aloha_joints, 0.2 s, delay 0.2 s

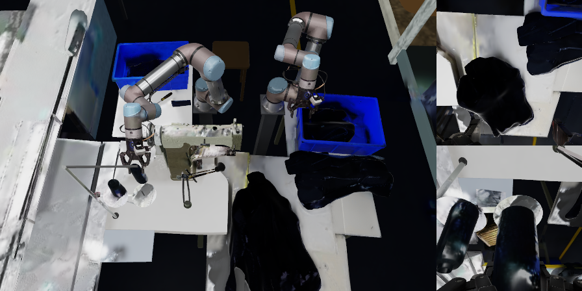R joints 47 -78 80 -127 -61 -33, 690 -517 659, 70 0 -71, 0 100 0, 55. L joints 72 -127 111 -102 -82 -14, 372 287 653, 49 -1 -87, 2 100 0, 88. Camera 1272 -132 2087, -45 0 -89, -2 100 1
[1.255, -2.210, 1.936, -1.782, -1.432, -0.250, 1.00, 0.817, -1.356, 1.390, -2.221, -1.072, -0.582, 0.63]

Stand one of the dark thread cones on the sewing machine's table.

[1.255, -2.210, 1.936, -1.782, -1.432, -0.250, 1.00, 0.762, -1.387, 1.385, -2.166, -1.040, -0.633, 0.17]
